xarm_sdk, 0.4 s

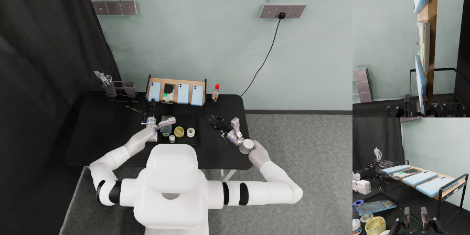R 483 -233 196, 71 70 0, 70 -71 0, 22. L 627 133 171, 100 -3 0, 0 0 -100, 21. Camera -173 -7 1263, 53 -1 -85, 1 -100 1
right.set_servo_cartesian([482.6, -233.0, 196.0, -107.1, -89.8, -28.2])
right.set_gripper_position(266)
left.set_servo_cartesian([626.6, 133.4, 171.3, -90.2, -0.1, -91.6])
left.set_gripper_position(261)

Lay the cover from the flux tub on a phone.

right.set_gripper_position(270)
left.set_servo_cartesian([619.4, 132.6, 171.8, -91.1, 0.4, -91.5])
left.set_gripper_position(268)
